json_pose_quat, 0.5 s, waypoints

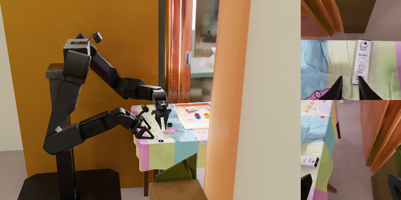R 332 -265 102, 83 1 -56, 1 -100 0, 99. L 422 -106 50, 4 -59 -80, -100 -3 -2, 21. Camera 150 -1693 791, 12 93 -34, 99 -13 0
{"right": {"position": [0.332, -0.265, 0.102], "rotation": [0.003, -0.883, -0.006, -0.469], "gripper": 0.099}, "left": {"position": [0.422, -0.106, 0.050], "rotation": [0.211, 0.678, -0.664, 0.232], "gripper": 0.021}}

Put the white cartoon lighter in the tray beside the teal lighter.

{"right": {"position": [0.332, -0.265, 0.101]}, "left": {"position": [0.408, -0.132, 0.044], "rotation": [0.225, 0.642, -0.703, 0.205], "gripper": 0.022}}
